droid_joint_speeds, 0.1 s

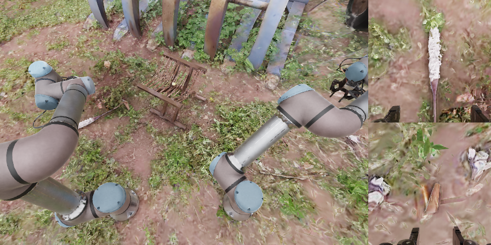R joints 33 -42 47 -94 -91 -10, 545 -889 164, -2 0 -100, 72 69 -1, 45. L joints 106 -84 107 -119 -93 77, 482 549 215, 13 -2 -99, 86 50 11, 88. Camera -145 -40 1075, 51 2 -86, 0 -100 -2

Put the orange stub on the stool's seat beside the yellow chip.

[0.00, 0.07, 0.43, -0.48, -0.04, 0.39, 0.49, 0.00, 0.00, 0.00, 0.00, 0.00, 0.00, 0.00]
